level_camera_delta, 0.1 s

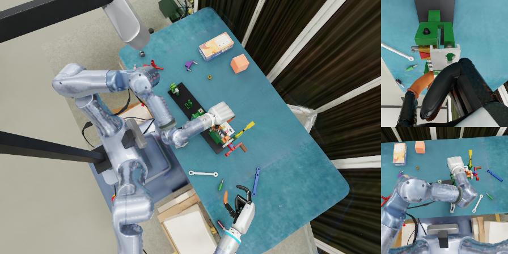R 157 750 -64, -41 0 91, 91 0 41, 40, tips -39 91 118, -59 124 141, -43 77 79, -57 76 66, -73 78 56. L 153 846 217, 30 87 -39, 79 -1 61, 35, tips 14 92 122, 35 128 142, 30 83 80, 44 81 69, 59 84 56. Camera 1051, 0 97 24, 100 0 0

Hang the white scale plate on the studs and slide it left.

R500500500500500500503t500500500i500499500 L502499502501499499465t500499501
